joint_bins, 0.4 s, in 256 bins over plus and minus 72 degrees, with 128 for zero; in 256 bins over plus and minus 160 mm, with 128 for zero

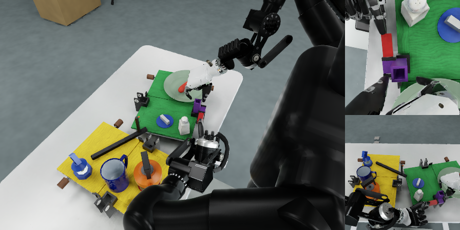R joints 120 -28 -51 126 -46 -24 -40, 336 -157 81, -5 11 -99, 98 22 -3, 40, tips -17 114 200, -17 171 214, -29 117 165, -49 121 160, -70 124 156. L joints -61 14 6 -106 -76 26 -23, 285 -93 34, 60 -80 -6, -13 -3 -99, 35, tips 19 103 206, 21 168 209, 30 114 157, 51 119 153, 72 124 149. Camera 112 398 697, 33 -55 -77, -86 -51 0

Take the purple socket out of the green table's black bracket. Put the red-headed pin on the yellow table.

130 139 123 127 136 118 132 0 128 132 127 127 122 128 128 128 128 128 128 128 128 128 128 127 124 127 135 127 128 131 0 128 133 128 129 121 128 128 128 128 128 128 128 128 128 128
